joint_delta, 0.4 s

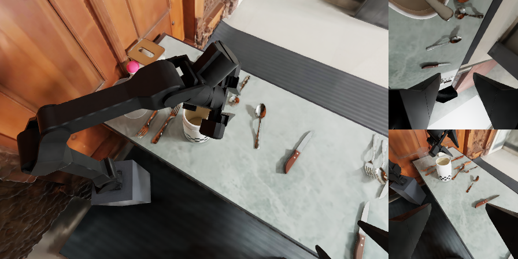R joints 1 59 84 -65 0 0, 153 -158 337, 44 63 -64, 82 -58 -1, 86. L joints 18 89 86 -44 5 -132, 346 120 249, 52 -46 -72, 85 23 47, 51. Camera 68 81 710, 32 19 -93, 51 -86 0

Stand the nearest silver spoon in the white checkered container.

L439697662430396727499
